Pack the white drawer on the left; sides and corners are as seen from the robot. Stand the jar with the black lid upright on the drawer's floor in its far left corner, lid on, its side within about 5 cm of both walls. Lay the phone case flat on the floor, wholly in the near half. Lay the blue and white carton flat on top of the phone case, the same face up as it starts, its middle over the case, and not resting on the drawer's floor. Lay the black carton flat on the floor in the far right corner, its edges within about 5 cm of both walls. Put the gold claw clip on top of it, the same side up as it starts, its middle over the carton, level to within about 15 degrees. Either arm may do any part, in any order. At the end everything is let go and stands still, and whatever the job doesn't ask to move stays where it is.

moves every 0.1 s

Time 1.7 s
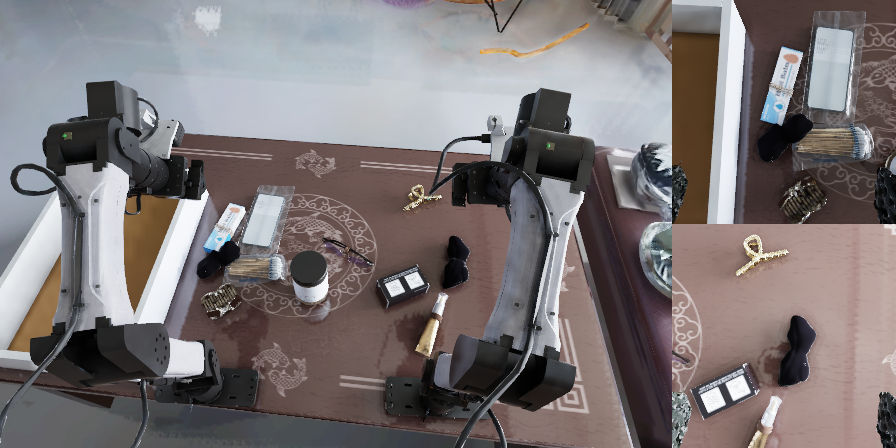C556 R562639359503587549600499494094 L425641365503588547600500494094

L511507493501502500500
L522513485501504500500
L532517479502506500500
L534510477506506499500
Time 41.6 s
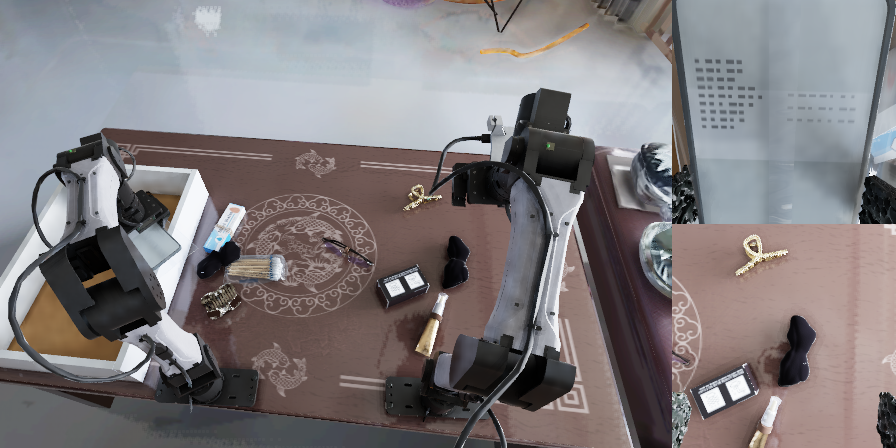C556 R562639359504587549600499494094 L394680360491599506564501577076

L464488470502483501490
L466488471501484501490
L466488471501484501490
L465487471501484502490
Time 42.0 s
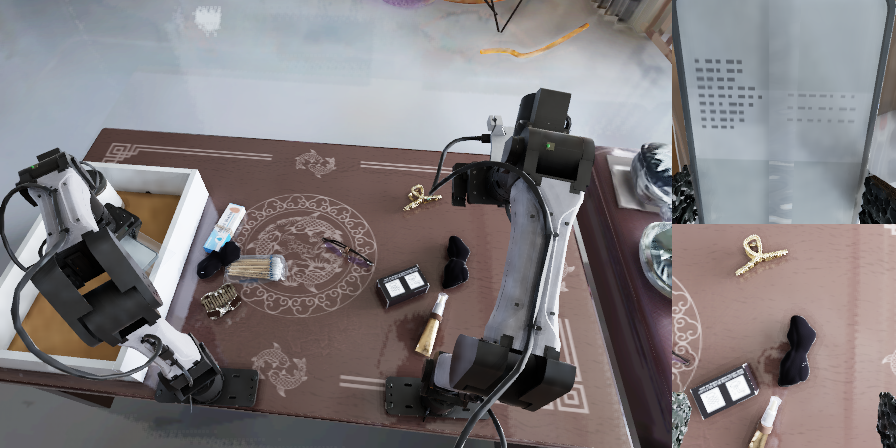C556 R562639359504587549600499494094 L382680351490599504549501587076

L464487473502484502490
L463488474502484502490
L461489476502483502490
L463489480502485502490
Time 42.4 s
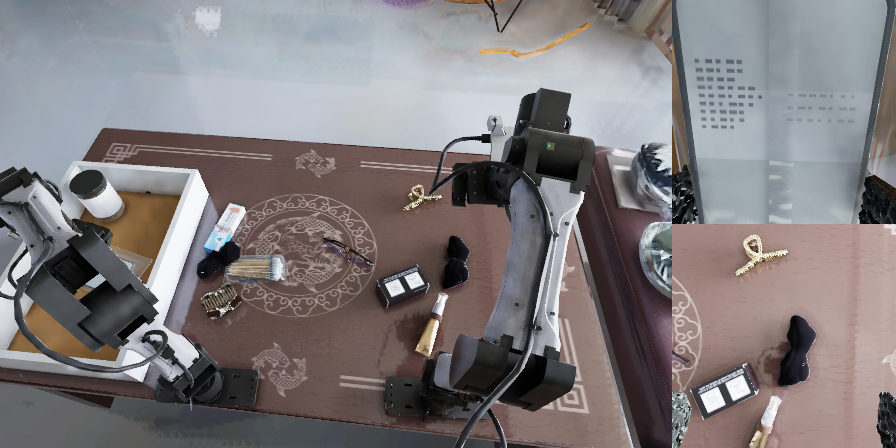C556 R562639359504587549600499494094 L372679341489599502532501595076

L465501483501486502490
L468513484501486502490
L471516488501488502490
L477526491502490503490
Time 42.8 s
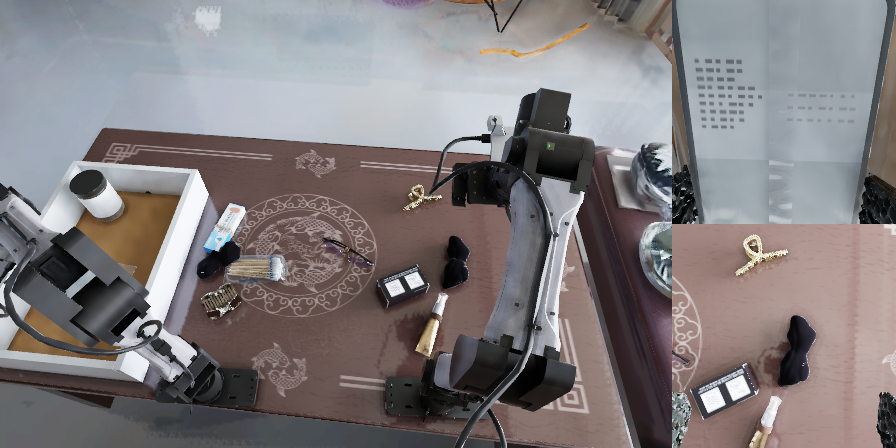C556 R562639359504587549600499494094 L365684335490600500519502598076

L482534496502492503490
L484540498502494503490
L483527501502495504490
L480527502503495505490
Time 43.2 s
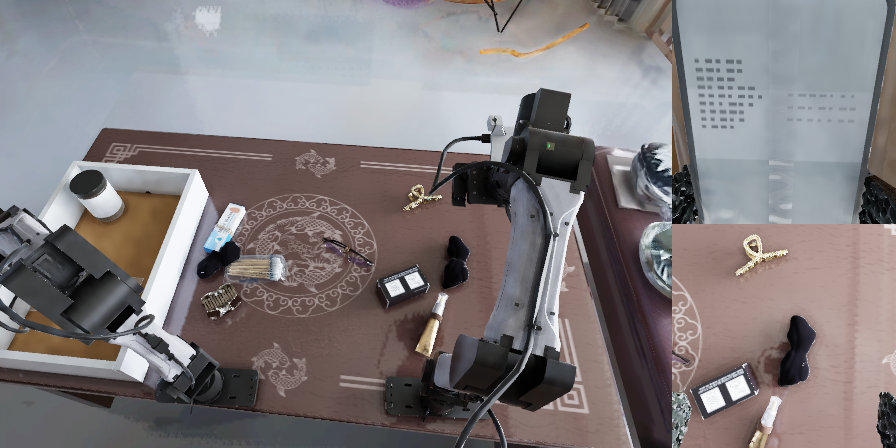C556 R562639359504587549600499494094 L364696334492600498514503599076

L481527502503495506490
L483530500502494505490
L485522500502495504490
L484516502503496505490
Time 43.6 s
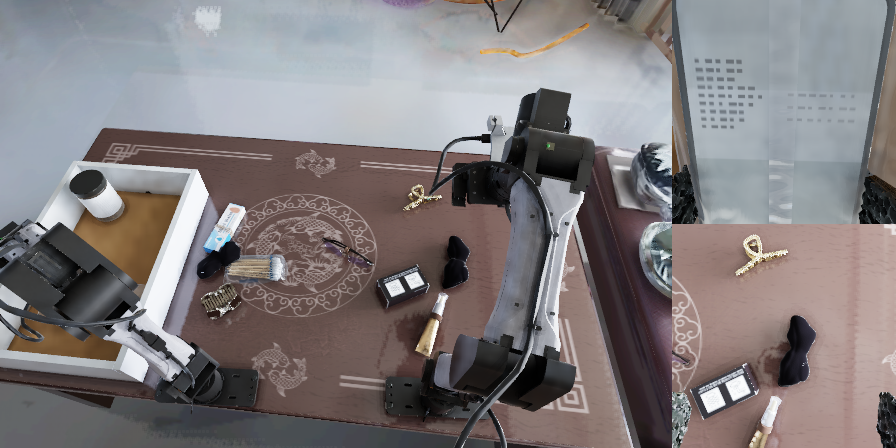C556 R562639359504587549600499494094 L363705333492600498511503599076

L484513502503497505490
L487514501502497504490
L488511500501497503490
L489509500501498503490
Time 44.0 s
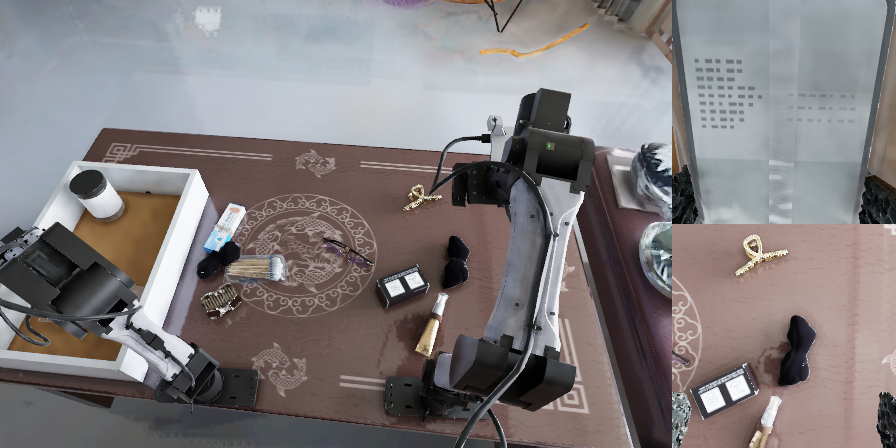C556 R562639359504587549600499494094 L362709334490600499510502599076

L489507500501498503490
L490508499501498502490
L491509499
L491510499501498502490
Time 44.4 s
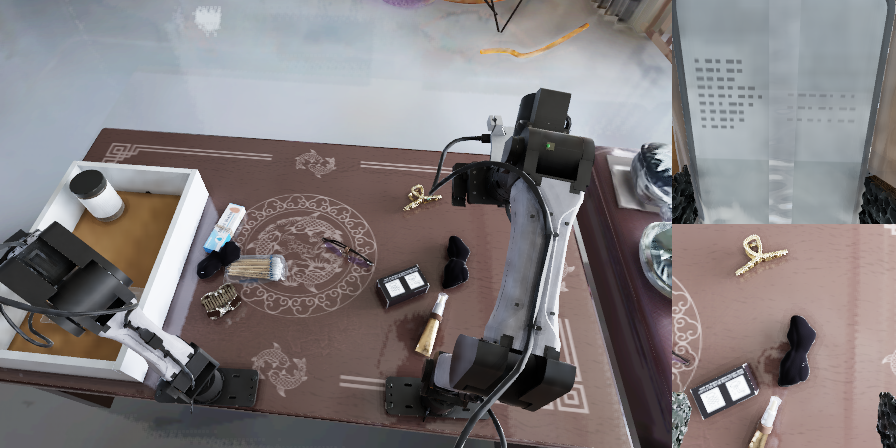C556 R562639359504587549600499494094 L362712334490599499510502599076

L492508499501498502490
L491505499501498502490
L491502499501498502490
L492502498
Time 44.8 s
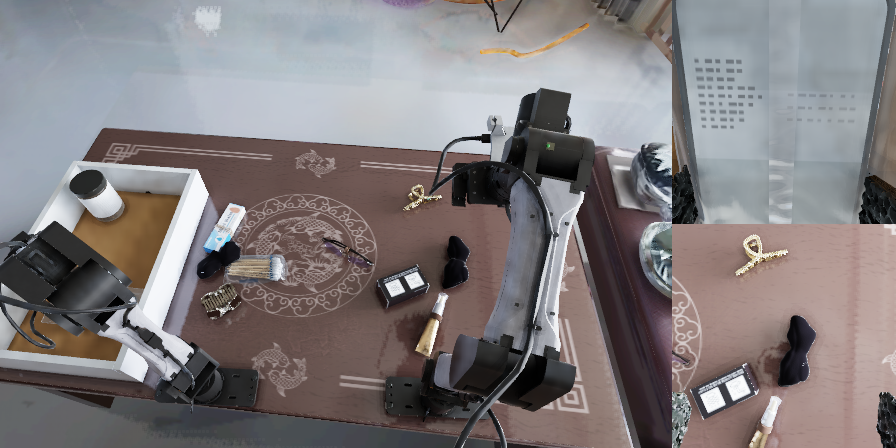C556 R562639359504587549600499494094 L362713334489599500510502599076

L493501498
L493501498
L495501498
L496501498
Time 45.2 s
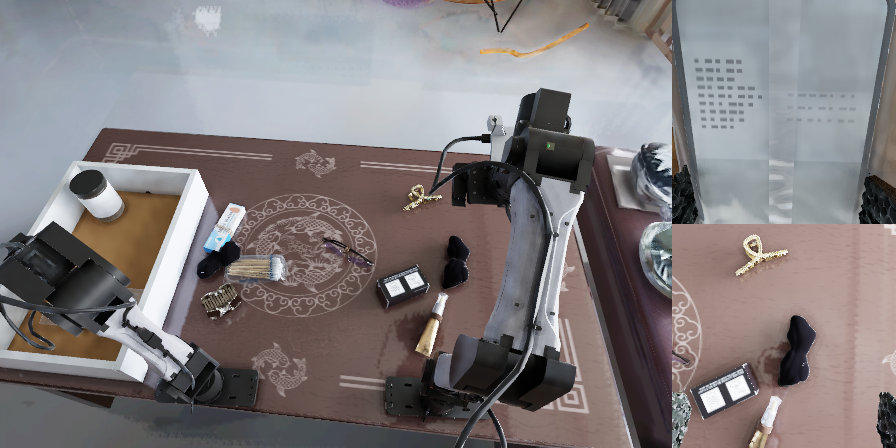C556 R562639359504587549600499494094 L360713334488599500509501600076

L498501499
L498500499
hold
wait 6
L499500500500500500519
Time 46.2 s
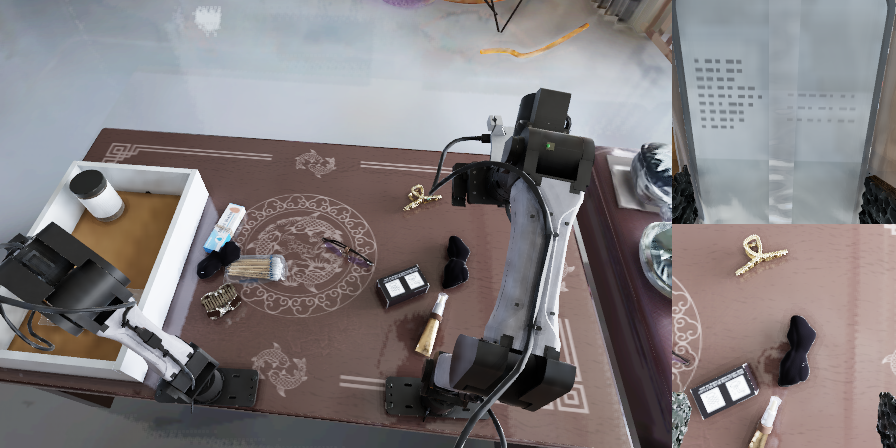C556 R562639359504587549600499494094 L360713333488599500508501600076

L499500500500500500519
L500500501500500500514
L502501504
L502501505
L502501504
L502501504
L501501504
L501501504
L501501503
L501501503
L501501503
L501501503
L501501503
L501501503
L501501503
L501501503
L501501503
L501501503
L502486504501502500500
L503472505
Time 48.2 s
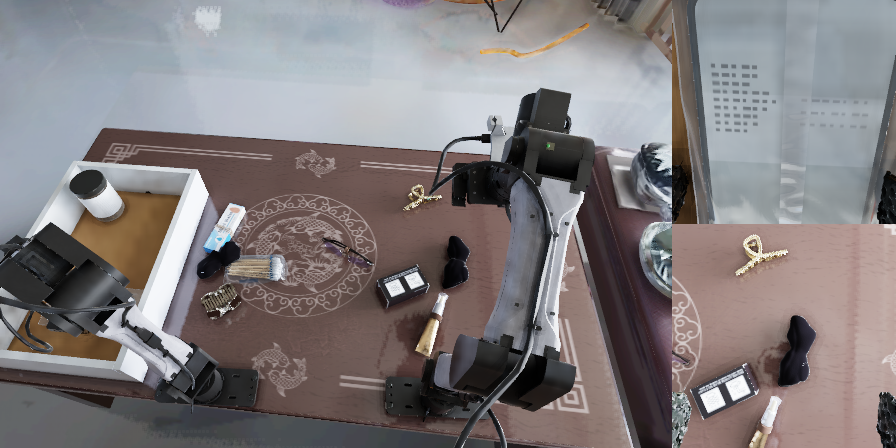C556 R562639359504587549600499494094 L359713332488599499507502600093

L510456510501510500500
L517442516501518501500
L527437518501525501500
L532435518502529501500
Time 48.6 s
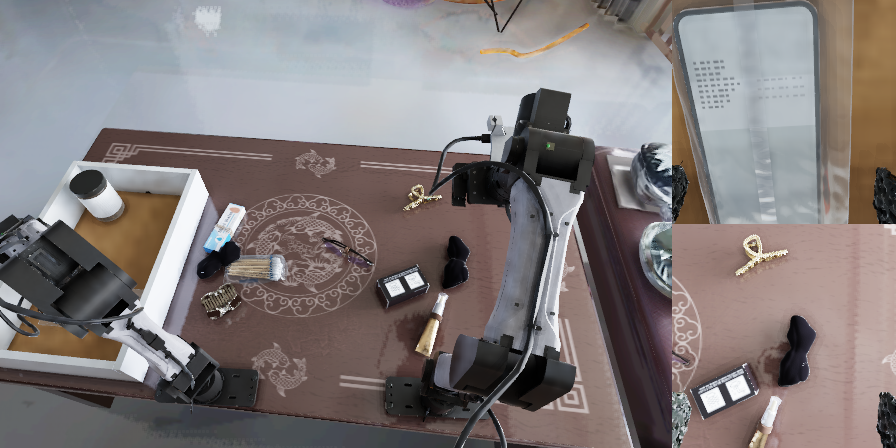C556 R562639359504587549600499494094 L360704337487599500517502598093

L535442517501530500500
L539449517501531499500
L543456519501531498493
L546459520502530498493
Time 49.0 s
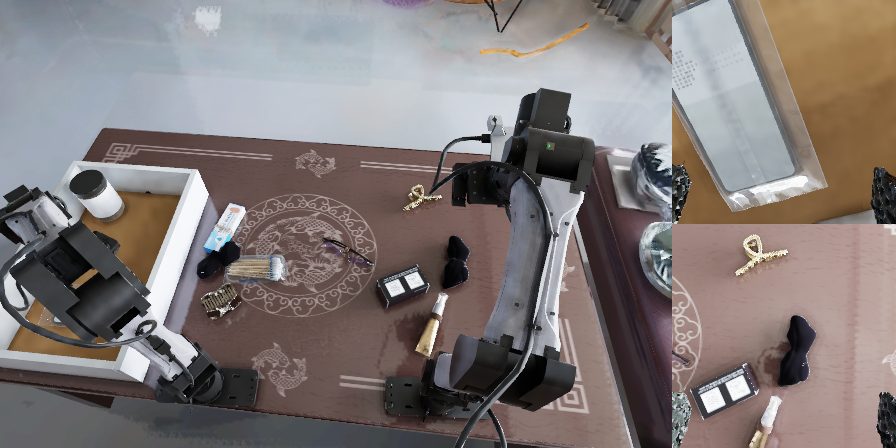C556 R562639359504587549600499494094 L369691345487599502547504588089

L537465515503523499486
L538468517504521499486
L540471519504521499486
L539471520505520499490
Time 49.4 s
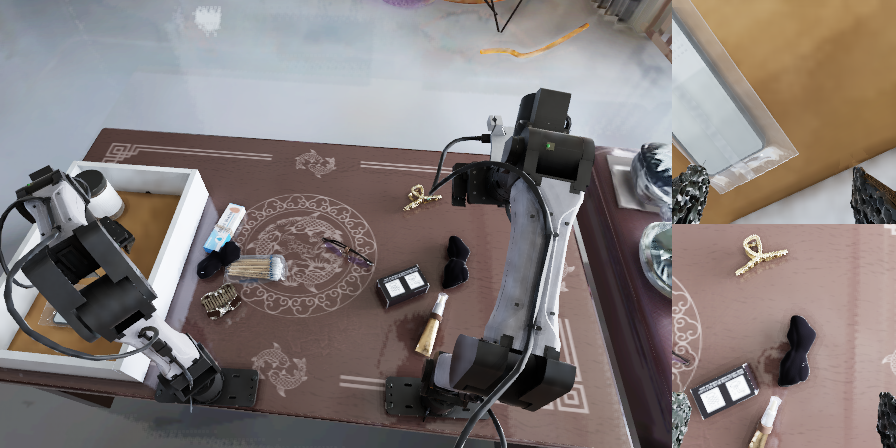C556 R562639359504587549600499494094 L378688351488599504564505577070

L541472522505521499494
L542472522506522499500
L539473520506520499500
L541474521506521499500
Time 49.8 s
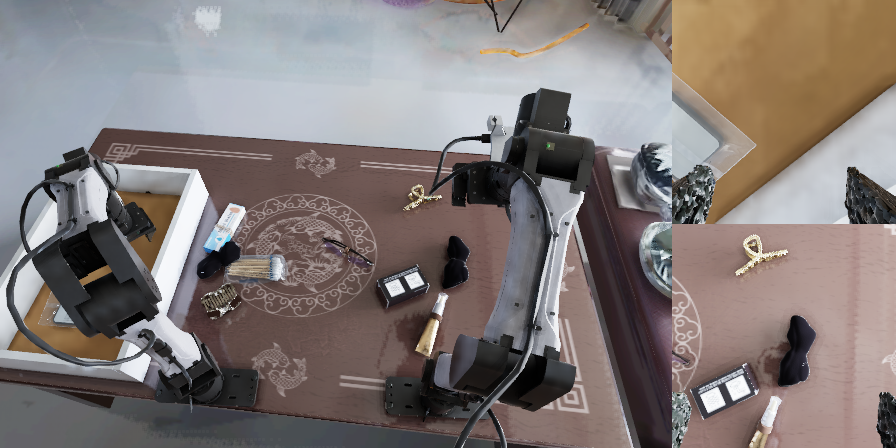C556 R562639359504587549600499494094 L387686359489599506576504564066

L542475521505522498500
L538476518505520498500
L539478519504521498500
L540481519503521497500
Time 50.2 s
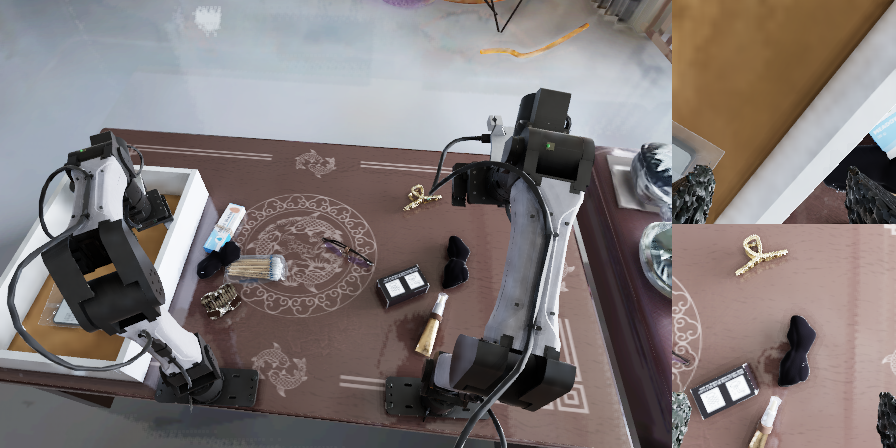C556 R562639359504587549600499494094 L397682367490599511588504548066

L538483517502520497500
L540488519502521497500
L541492519501523496500
L535492515501520496500
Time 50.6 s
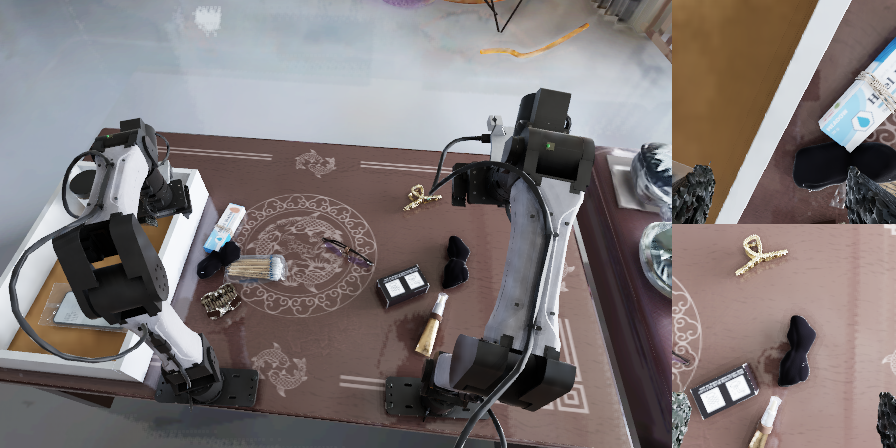C556 R562639359504587549600499494094 L407682375492599513595504530066

L536495516501522496500
L536498517502524497500
L538505519502528497500
L537510520503530496500
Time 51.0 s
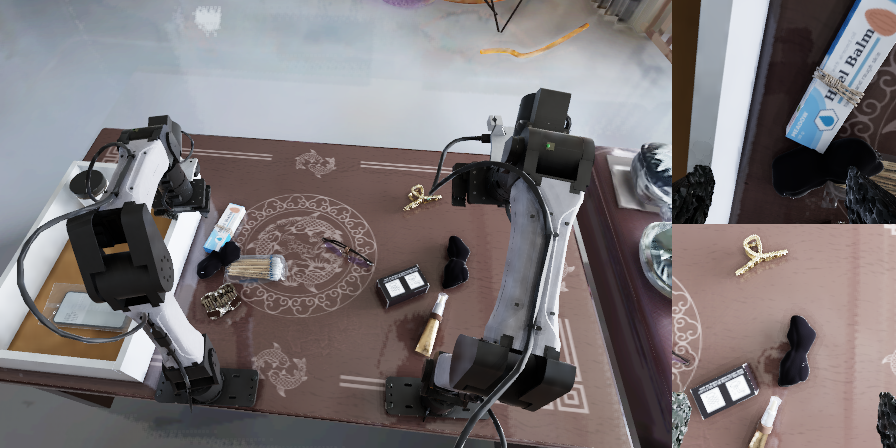C556 R562639359504587549600499494094 L416686379495599510600504508066

L527505516504523496500
L522507514505521496500
L519508510505519496500
L520512508504519496500
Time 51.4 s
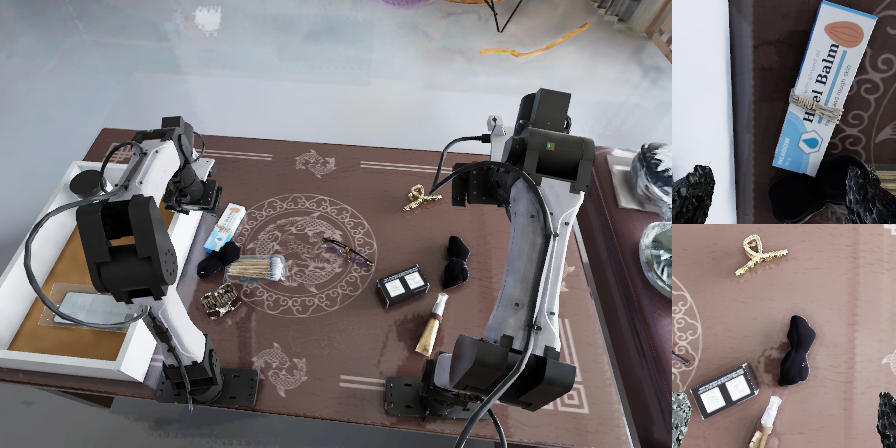C556 R562639359504587549600499494094 L419689384497599513600504493066

L520514505502517496500
L518512504502515496500
L516508503502513495500
L515506501502512495500
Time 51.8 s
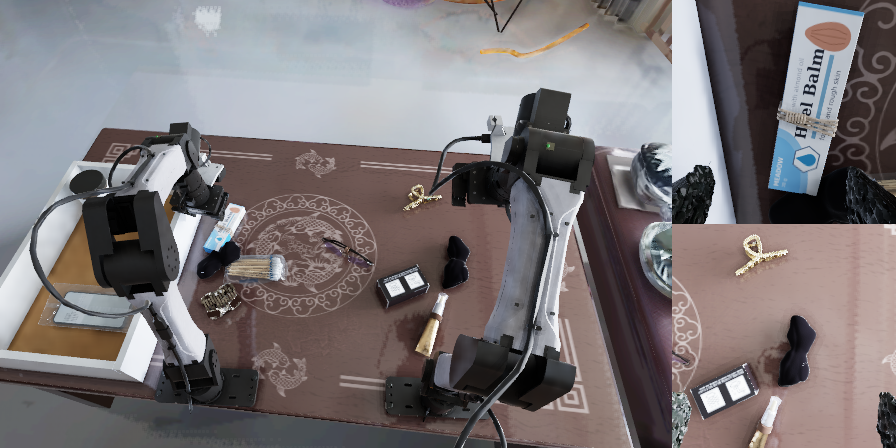C556 R562639359504587549600499494094 L421695385499599513598503481066

L515505501502511495500
L515506500502511496500
L515507499501510496500
L515505499501509496500
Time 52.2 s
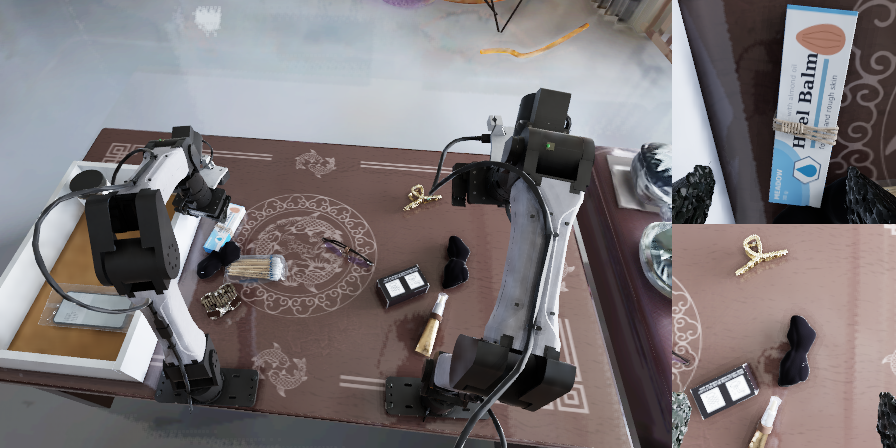C556 R562639359504587549600499494094 L422697386500599513597504475066

L514502499501508495500
L513499498501506495500
L513497497501505495500
L512497497501505495500
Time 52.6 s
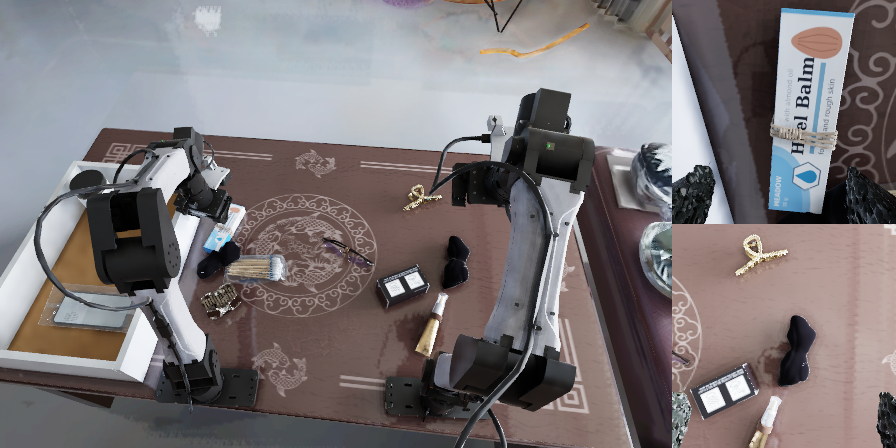C556 R562639359504587549600499494094 L422698386501599514596503473066

L512497497501505496500
L511497497501504496500
L508496498501503497500
L504494500
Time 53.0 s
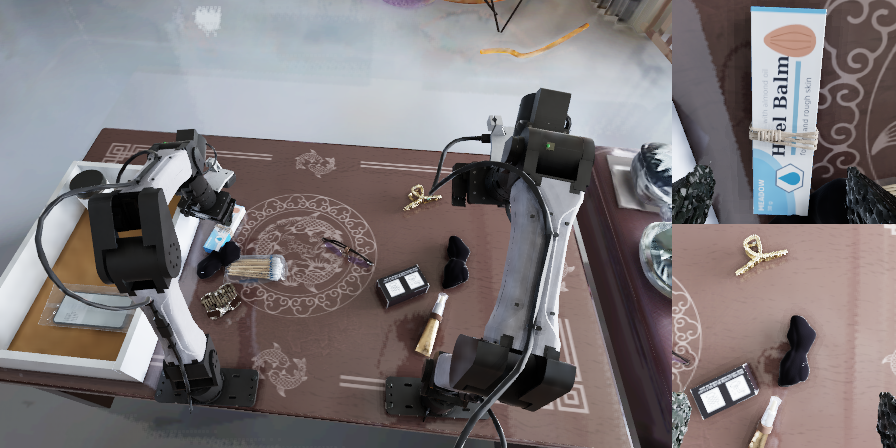C556 R562639359504587549600499494094 L425699386505599513595499470066

L501494500
L500494500
L499494500
L499494500
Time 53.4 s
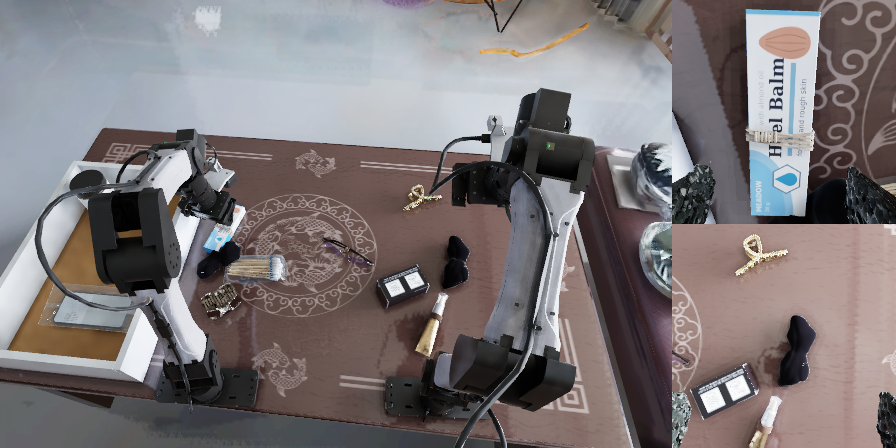C556 R562639359504587549600499494094 L425699386506599513595499469066

L499495500
L499496500
hold
hold
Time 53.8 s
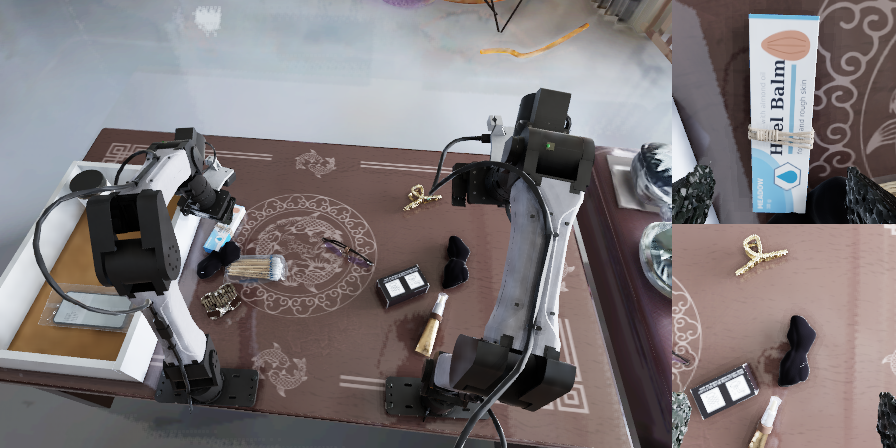C556 R562639359504587549600499494094 L425698386505599514595499469066

hold
L499511501
L499522503
L499522502
L499526504
L499527507
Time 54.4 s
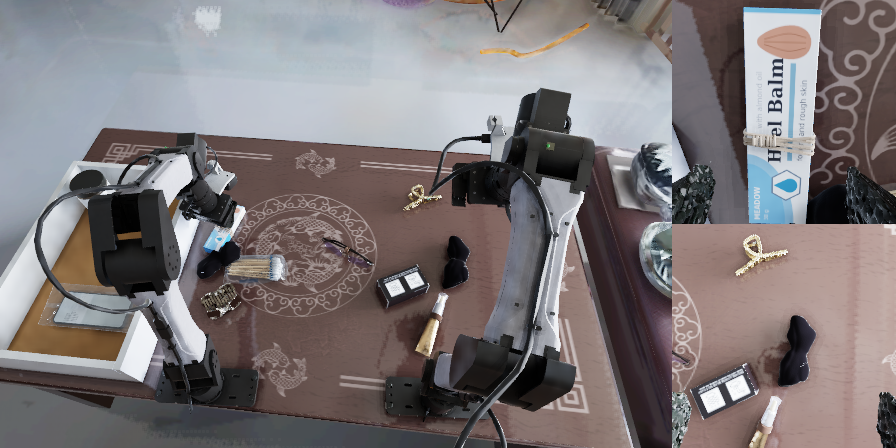C556 R562639359504587549600499494094 L425701386505599515595499469066

L499530507
L499528505
L499529504
L500527503
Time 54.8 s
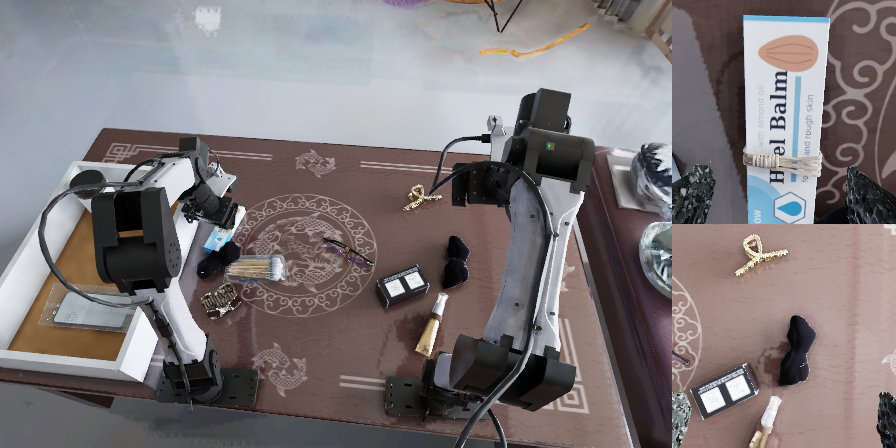C556 R562639359504587549600499494094 L425705387505598517595500469066

L500527502
L500527502
L500527502
L500527502
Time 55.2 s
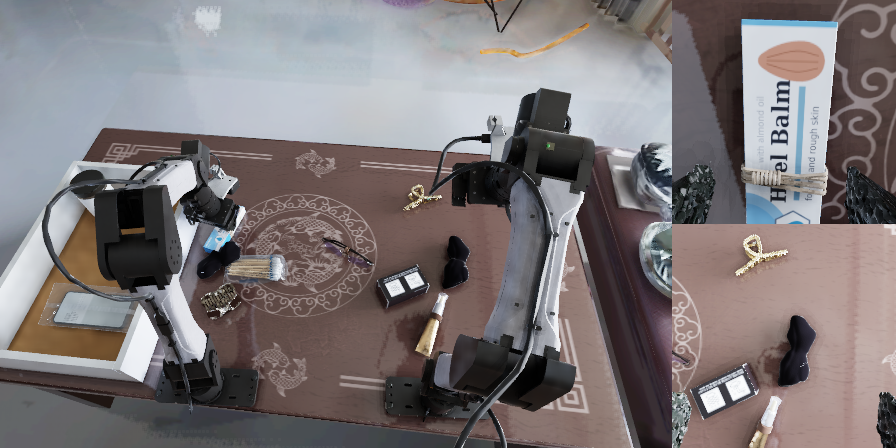C556 R562639359504587549600499494094 L425707388505598517595500469066

L500525500497499501500
L500523499497499501500
L500520499497499501500
L500518499497499501500
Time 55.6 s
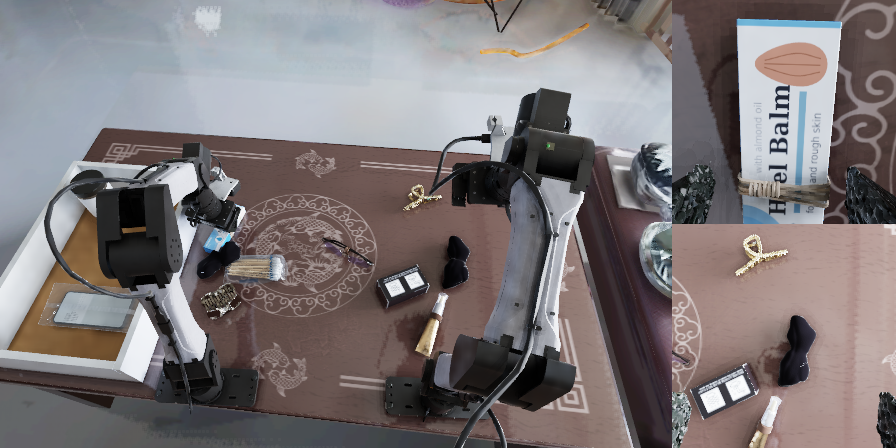C556 R562639359504587549600499494094 L425709388505598518595500469066

L500518499497499501500
L500518498496499501500
L499516498496499501500
L498510499
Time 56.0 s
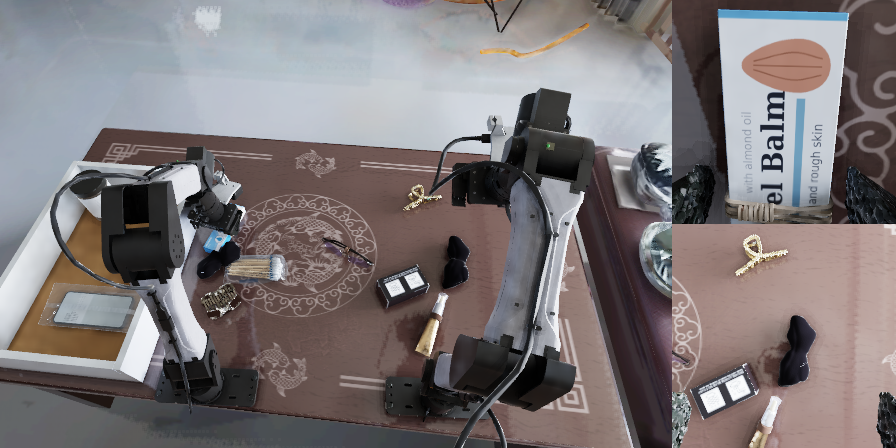C556 R562639359504587549600499494094 L426713388505599514595499469066

L498503500
hold
hold
hold
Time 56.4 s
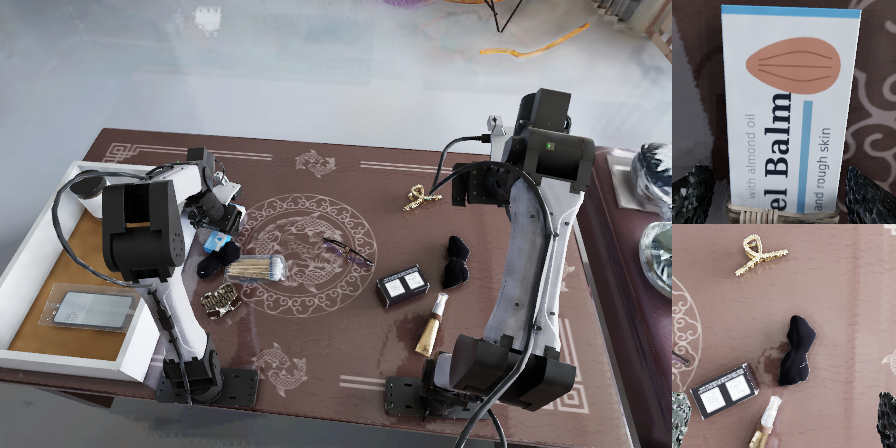C556 R562639359504587549600499494094 L425714388505599514595500470066

L500499500500500500495
L500499500500500500495
L500499500500500500490
L500499500500500500490
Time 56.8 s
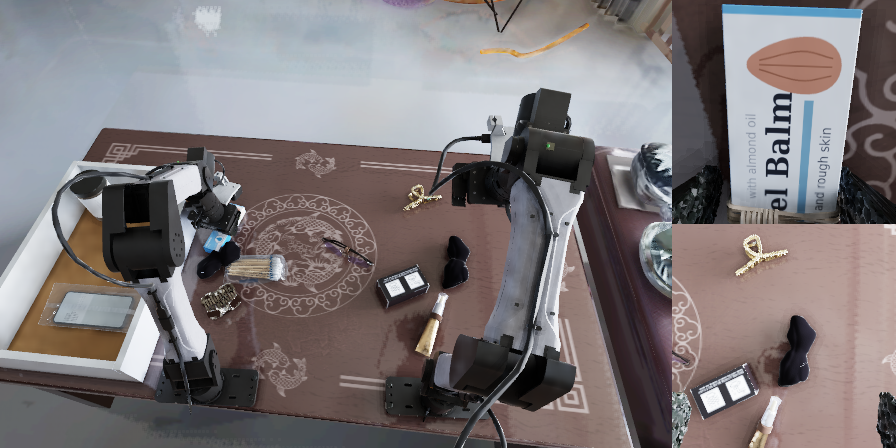C556 R562639359504587549600499494094 L425714388504599514595500470056

L500499500500500500490
L500499500500500500490
L500499500500500500490
L500499500500500500490
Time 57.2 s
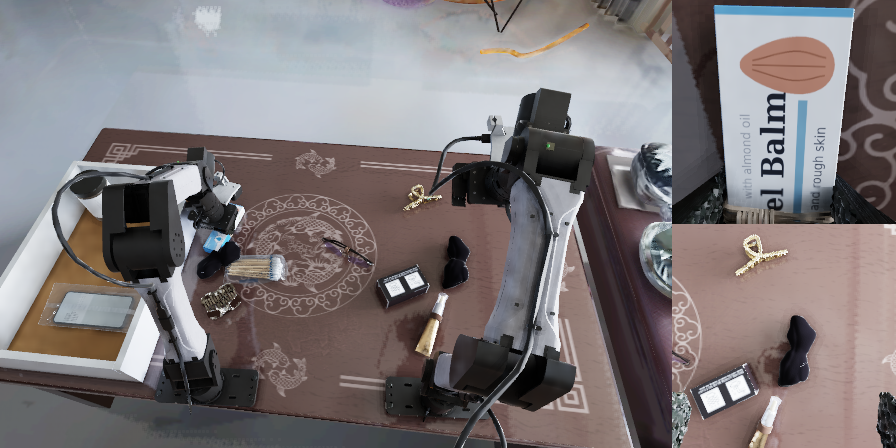C556 R562639359504587549600499494094 L425714388504599514595500470042

L500499500500500500490
L500499500500500500490
L500499500500500500495
L500499500500500500495
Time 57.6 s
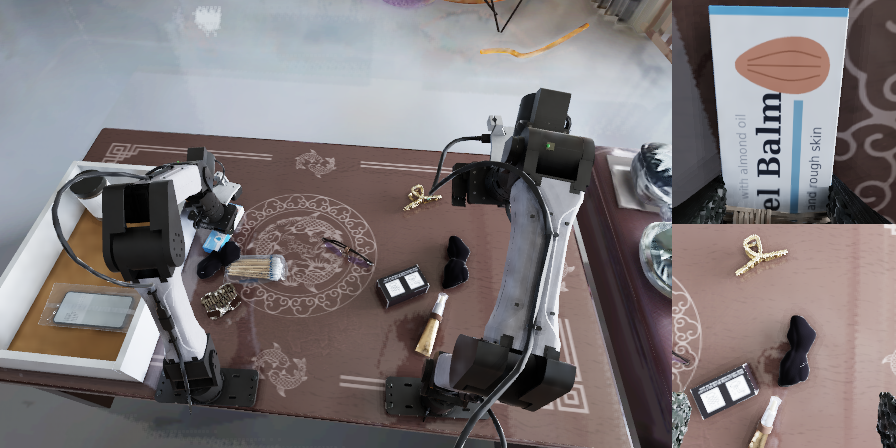C556 R562639359504587549600499494094 L425714388504599514595500470040

L500499500500500500495
L500499500500500500505
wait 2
L500485501
L500470501
L498452500501494500500
L496438500502487500500
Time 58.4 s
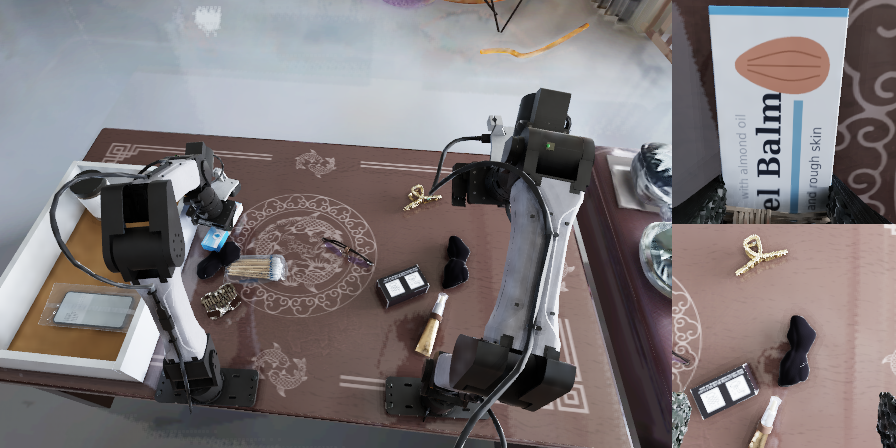C556 R562639359504587549600499494094 L425709388504599513596500472040

L494431496503480500500
L493430493502476500500
L491440488500473500500
L489450485499472500500
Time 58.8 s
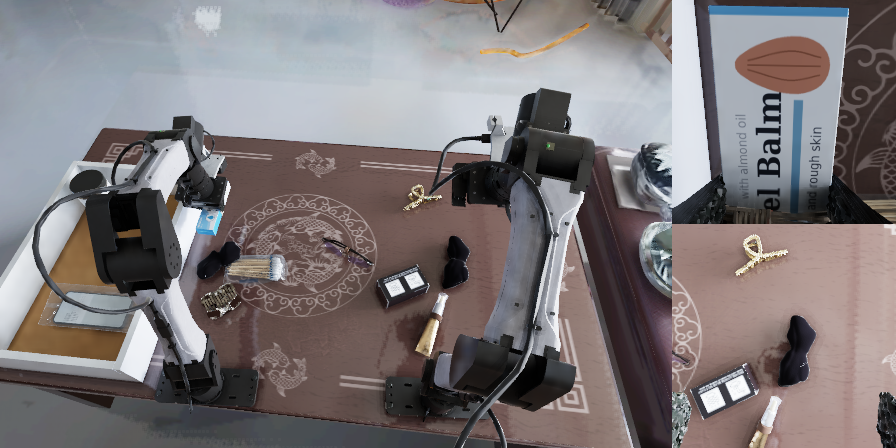C556 R562639359504587549600499494094 L423691389501599517600500493041

L485460479499471500500
L480463477499470500500
L474465476501470501500
L467466475502469501500
